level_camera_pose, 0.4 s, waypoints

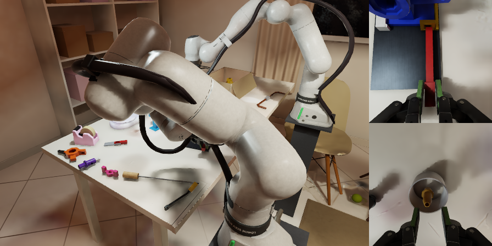R 44 544 1376, -1 100 1, 91 1 42, 34. L 89 609 903, 20 86 47, 94 -4 -33, 17. Camera 642, 0 48 88, 100 1 0
R511636594499600501591501542034 L522652476520586547594496467017

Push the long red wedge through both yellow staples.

R511636594499600501591501542033 L521652477520586547594496467000
